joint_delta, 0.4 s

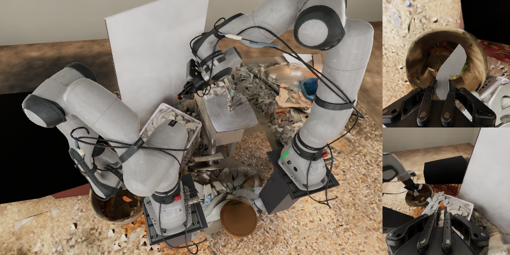R joints 35 16 9 -131 106 160 -129, 429 125 133, 19 67 -72, 95 -32 -4, 14. L joints 47 54 1 -152 2 204 -37, 199 521 -173, -2 -2 -100, 99 -14 -1, 37. Camera -361 316 990, 56 -18 -81, -29 -96 1

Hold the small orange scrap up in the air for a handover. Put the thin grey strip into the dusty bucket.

R500491506506506512484486 L508784484752468543545464
